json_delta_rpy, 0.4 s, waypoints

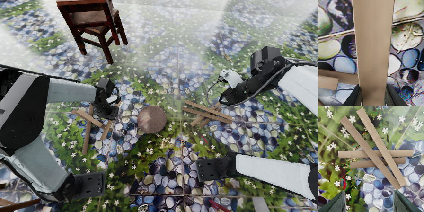R 273 -341 265, 21 7 -97, 50 -86 5, 50. L 295 196 84, -2 1 -100, -34 -94 0, 24. Camera 55 0 724, 40 -9 -91, -11 -99 5

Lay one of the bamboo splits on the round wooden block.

{"right": {"position": {"x": 14.0, "y": 1.7, "z": -151.7}, "rotation": {"roll": -3.9, "pitch": 9.4, "yaw": 29.1}}, "left": {"position": {"x": -4.3, "y": -138.4, "z": 3.0}, "rotation": {"roll": -0.1, "pitch": -1.2, "yaw": 10.6}, "grip": 0.00}}
